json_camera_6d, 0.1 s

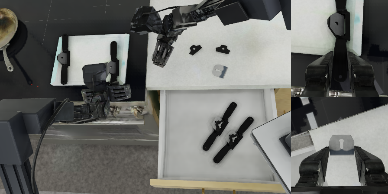R 48 -131 878, -21 27 94, 34 -88 33, 44. L -111 -46 926, 7 -44 90, 99 -10 -13, 23. Camera 850, -16 -35 -92
{"right": {"position": [0.048, -0.131, 0.878], "rotation": [-0.916, -0.390, -0.092, 0.341, -0.879, 0.332], "gripper": 0.044}, "left": {"position": [-0.111, -0.046, 0.926], "rotation": [-0.145, -0.893, -0.427, 0.987, -0.099, -0.127], "gripper": 0.023}}

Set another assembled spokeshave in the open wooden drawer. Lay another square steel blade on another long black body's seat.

{"right": {"position": [0.009, -0.134, 0.885], "rotation": [-0.931, -0.307, -0.198, 0.232, -0.916, 0.326], "gripper": 0.040}, "left": {"position": [-0.110, -0.047, 0.929], "rotation": [-0.150, -0.893, -0.423, 0.986, -0.103, -0.131], "gripper": 0.012}}
